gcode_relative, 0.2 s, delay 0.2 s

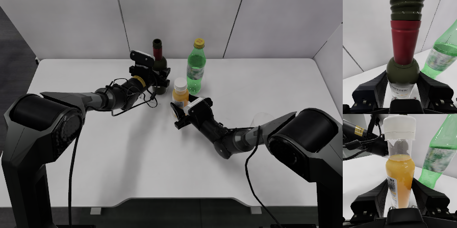R 416 6 84, 78 60 -18, 61 -79 2, 55. L 535 82 117, 82 -43 -37, -46 -89 1, 61. Camera 22 36 683, 50 0 -87, 1 -100 0

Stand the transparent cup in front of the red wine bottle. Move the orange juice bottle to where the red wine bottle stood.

T1 G91 G1 X-20.1 Y-16.3 Z15.7 A-0.1 B0.2 C-0.1 S98.7
T2 G91 G1 X-0.9 Y0.5 Z-2.5 A0.2 B0.5 C0.1 S79.8
